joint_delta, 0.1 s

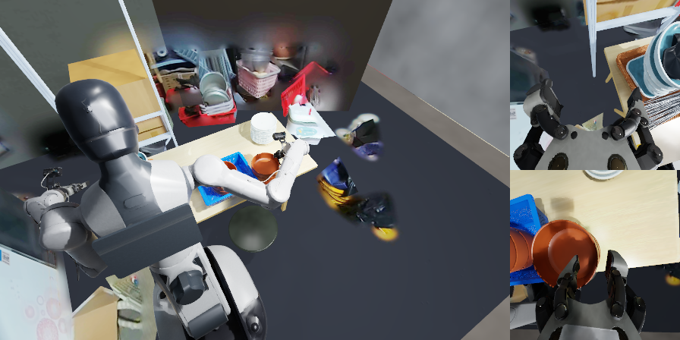R joints -135 -45 155 -78 -17 -40 57, 177 -700 167, 59 2 -81, -16 -98 -14, 48. L joints 84 -85 -117 -118 61 -34 -69, 453 342 238, 79 -22 -58, -26 -96 1, 121. Camera -562 -146 1254, 53 -28 -80, -47 -88 0

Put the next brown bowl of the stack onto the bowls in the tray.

R507502486510486496485501
